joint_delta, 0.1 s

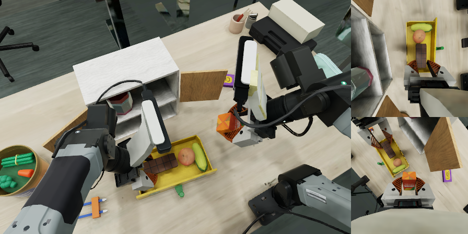R joints -6 54 47 -61 -28 -51, 213 -183 145, 36 44 -82, 77 -64 0, 49. L joints -24 95 59 -51 26 76, 235 54 61, -11 -42 -90, -98 19 3, 42. Camera 66 58 659, 41 -21 -89, -46 -89 0

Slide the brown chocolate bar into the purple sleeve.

R500500500500500500494 L501489514498503500485
